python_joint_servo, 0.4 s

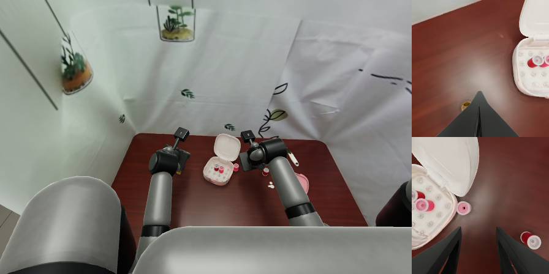R joints 10 6 -15 -116 -5 75 -6, 509 -104 83, 46 12 -88, 26 -96 1, 40. L joints 21 4 -4 -126 -42 55 -53, 518 150 104, 57 -31 -76, -47 -88 1, 0. Torso joints 699. Base. Camera 64 58 697, 69 0 -72, 0 -100 0
right.servo_j([0.179, 0.113, -0.256, -2.018, -0.093, 1.308, -0.099])
right.gripper.move(0.040)
left.servo_j([0.370, 0.061, -0.062, -2.198, -0.735, 0.953, -0.918])
left.gripper.move(0.000)
torso.move(0.699)
base.move(0.000, 0.000, 0.000)

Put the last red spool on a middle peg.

right.servo_j([0.237, 0.236, -0.144, -2.101, -0.051, 1.214, -0.187])
